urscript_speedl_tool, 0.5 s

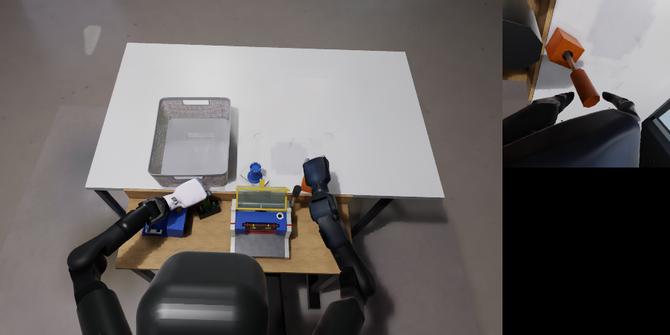R 237 1003 533, 20 86 47, -38 -37 85, 36, tips -17 93 167, -19 146 180, -22 93 113, -40 97 114, -58 100 109. L -148 1116 475, 18 92 35, 88 -31 37, 42, tips -12 105 157, -12 169 164, 3 107 105, 22 112 108, 41 115 108. Camera 1141, 2 88 48, 100 -2 0

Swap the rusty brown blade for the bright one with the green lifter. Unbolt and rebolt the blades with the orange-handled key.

speedl(in_tool([-0.001, 0.001, 0.009, -0.01, 0.00, 0.00]), a=5) # right
rq_move(171) # right
set_thumb([0.000, 0.000, 0.000]) # right
set_index([0.000, 0.000, 0.000]) # right
set_middle([0.000, 0.000, 0.000]) # right
set_ring([0.000, 0.000, 0.000]) # right
set_little([0.000, 0.000, 0.000]) # right
speedl(in_tool([-0.002, -0.002, 0.011, 0.00, -0.01, 0.01]), a=5) # left
rq_move(166) # left
set_thumb([0.000, 0.000, 0.000]) # left
set_index([0.000, -0.004, 0.000]) # left
set_middle([0.000, 0.000, 0.000]) # left
set_ring([0.000, 0.000, 0.000]) # left
set_little([0.000, 0.000, 0.000]) # left
